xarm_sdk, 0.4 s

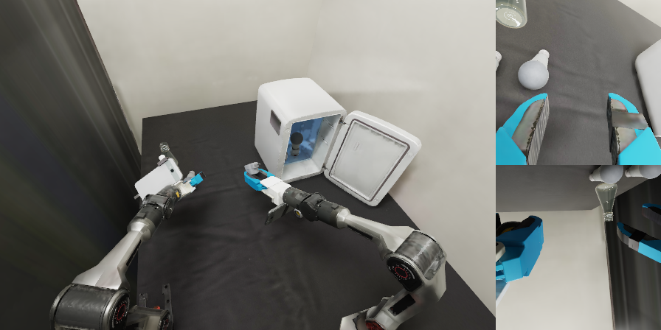R 469 32 181, 71 55 -44, -56 82 13, 35. L 442 249 176, 83 -9 -55, 23 -84 49, 57. Camera -130 76 869, 68 -3 -73, -2 -100 3
right.set_servo_cartesian([469.0, 32.2, 180.8, 163.7, 62.6, -160.4])
right.set_gripper_position(221)
left.set_servo_cartesian([442.5, 248.6, 175.6, 138.4, -42.8, 46.7])
left.set_gripper_position(361)

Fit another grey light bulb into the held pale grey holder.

right.set_servo_cartesian([432.9, -1.7, 125.4, 135.5, 21.6, -203.2])
right.set_gripper_position(0)
left.set_servo_cartesian([435.2, 342.1, 88.9, 172.1, -66.6, 10.3])
left.set_gripper_position(550)
